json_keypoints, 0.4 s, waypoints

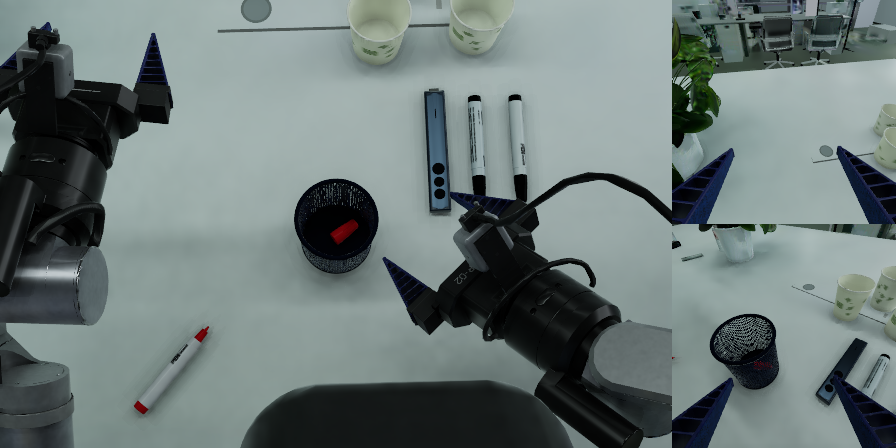R 358 -95 112, 64 62 -45, 68 -73 -4, 102. L 535 226 234, 95 -13 -27, -14 -99 0, 103. Camera 114 6 1129, 24 -1 -97, -3 -100 0
{"right": {"points": [281.9, -170.0, 166.6, 316.9, -50.9, 114.6, 400.0, -140.1, 109.4]}, "left": {"points": [420.8, 241.5, 266.4, 526.7, 164.5, 233.9, 543.8, 286.7, 234.2]}}

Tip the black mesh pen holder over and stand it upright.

{"right": {"points": [275.1, -156.0, 129.6, 292.2, -29.6, 85.7, 391.0, -103.3, 84.8]}}
